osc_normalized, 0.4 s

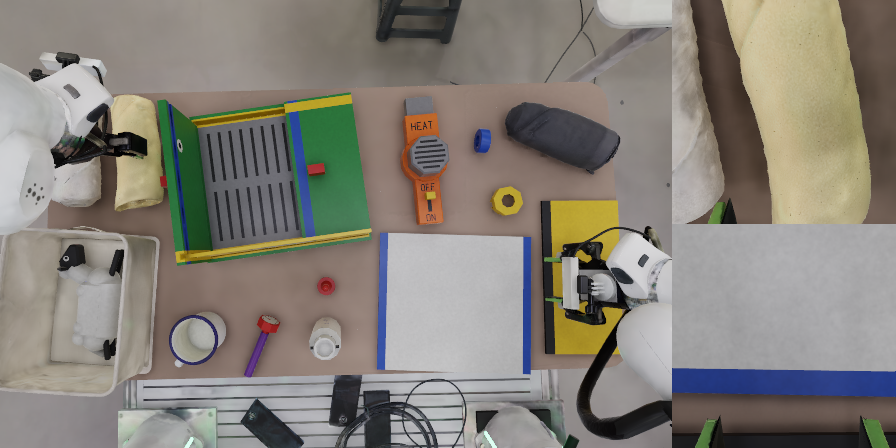R 381 -411 61, 0 34 -94, 100 -1 -1, 70. L 619 383 155, 6 8 -100, 1 -100 -8, 83. Camera 451 -5 845, 6 1 -100, -2 -100 -1

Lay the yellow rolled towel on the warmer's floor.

[-0.001, 0.003, 0.004, 0.009, 0.002, -0.002, -0.61, 0.062, 0.011, -0.044, 0.077, 0.080, 0.114, -0.99]
